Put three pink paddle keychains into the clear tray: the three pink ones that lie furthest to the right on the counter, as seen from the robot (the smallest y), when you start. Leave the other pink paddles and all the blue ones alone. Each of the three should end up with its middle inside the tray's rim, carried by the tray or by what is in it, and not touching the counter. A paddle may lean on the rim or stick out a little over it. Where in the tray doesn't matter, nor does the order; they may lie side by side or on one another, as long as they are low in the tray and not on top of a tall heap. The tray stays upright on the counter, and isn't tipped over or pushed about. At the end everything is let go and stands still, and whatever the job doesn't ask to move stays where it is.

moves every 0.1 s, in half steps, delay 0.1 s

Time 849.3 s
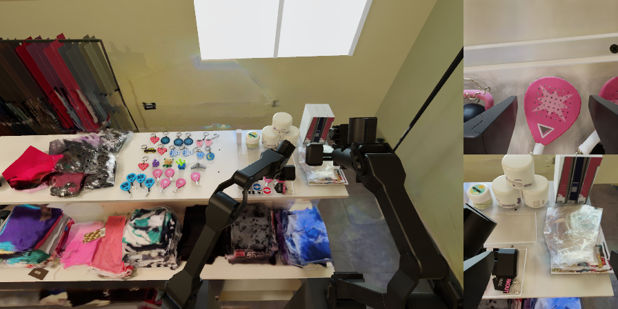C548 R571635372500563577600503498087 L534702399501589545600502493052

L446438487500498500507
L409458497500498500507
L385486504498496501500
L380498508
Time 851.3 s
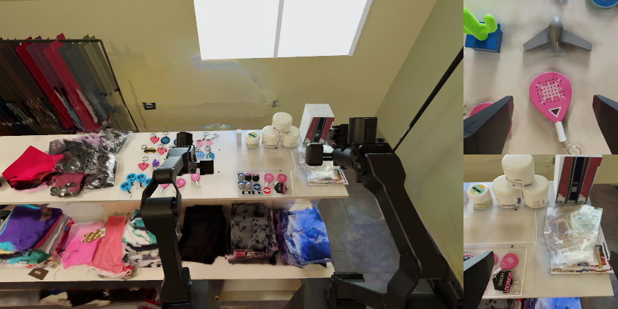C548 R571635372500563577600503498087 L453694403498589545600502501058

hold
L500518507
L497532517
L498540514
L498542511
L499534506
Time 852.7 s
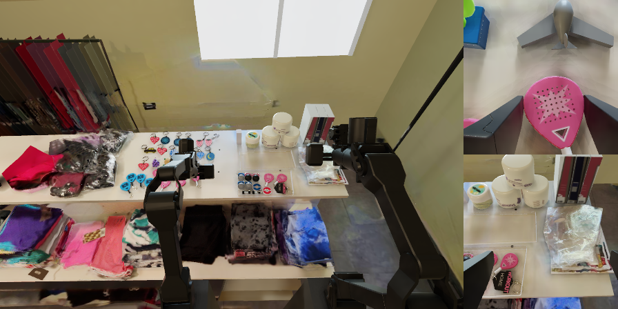C548 R571635372500563577600503498087 L452705405498589545600502501042

L500500500500500500492
L498500501500500500492
L498500501500500500495
L501498502500500500495
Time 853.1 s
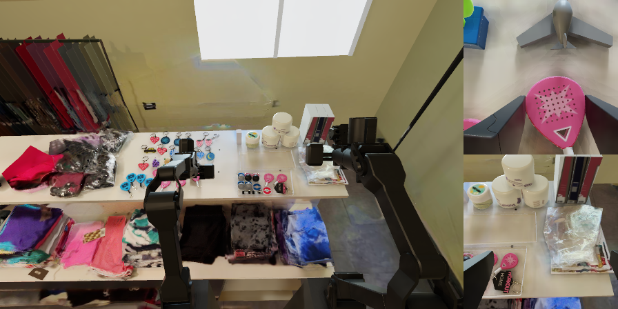C548 R571635372500563577600503498087 L452705405498589545600502501039

L500500500500500500506
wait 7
L508468494500502500500
L515438489500506500500
L554428486500520500500
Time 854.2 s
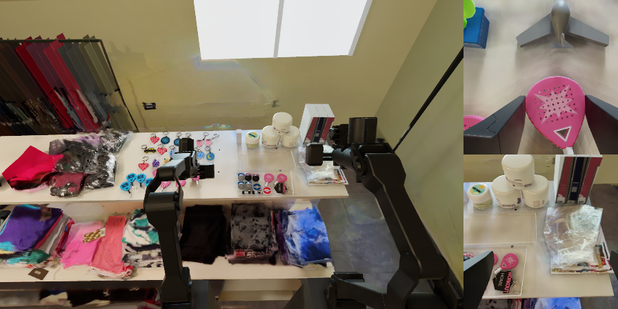C548 R571635372500563577600503498087 L453701404498589545600502500039

L586438482500532500500
L612466481501538502500
L618490482500538500500
L623500483500538500500
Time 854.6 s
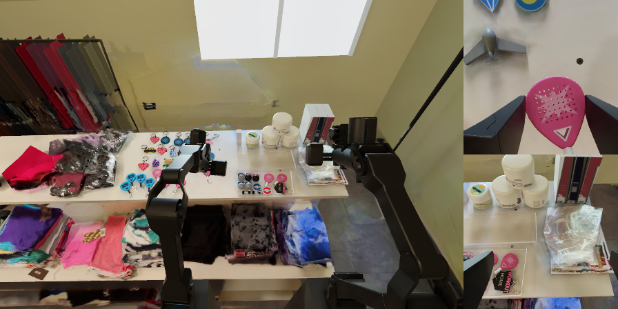C548 R571635372500563577600503498087 L471691401508589544598502479039

L622498484500538500500
L622498484500538500500
L620498482500538500500
L620500482501538502500
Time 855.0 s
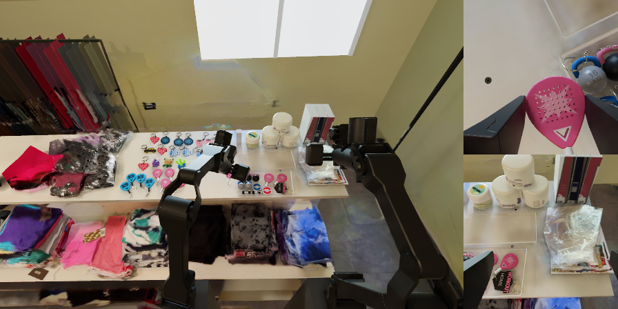C548 R571635372500563577600503498087 L495691397519589541589502454039

L622500484501538502500
L622498484502538499500
L622498481500538500500
L622504481500536500500
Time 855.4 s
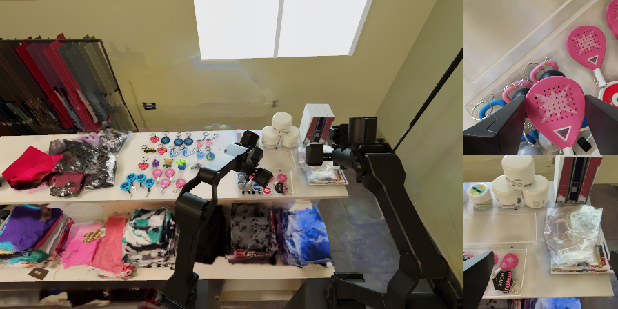C548 R571635372500563577600503498087 L519691393529589534573502432039

L620508482500536500500
L609512483500534500500
L593514485500530500500
L550508491500516500500
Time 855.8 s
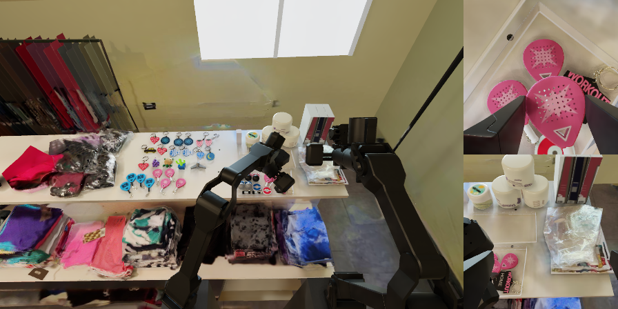C548 R571635372500563577600503498087 L542693389537589526555502416039

L515504497
hold
hold
hold
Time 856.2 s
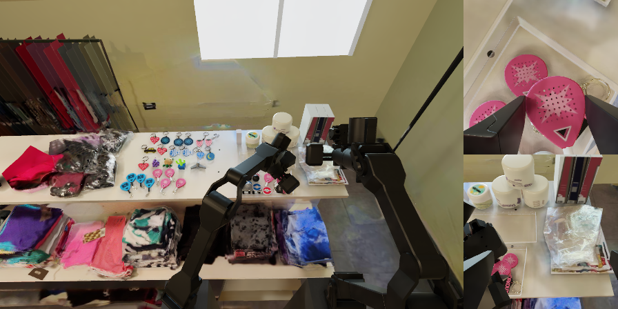C548 R571635372500563577600503498087 L546695389538589524551502414039

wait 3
L511516509
L528536512
L520540508
L508536501
